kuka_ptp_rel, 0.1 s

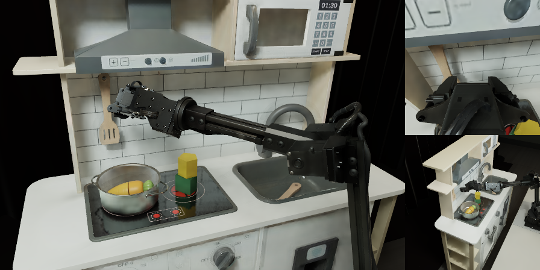R joints 36 15 -16 -58 49 70, 435 189 231, 91 -12 -39, -16 -99 -6, 45. Camera -185 330 451, 83 -39 -39, -41 -91 3

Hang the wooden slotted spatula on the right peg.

PTP_REL {A1 0.53, A2 0.92, A3 -1.41, A4 -0.69, A5 0.03, A6 -0.39}
GRIP(45.5)
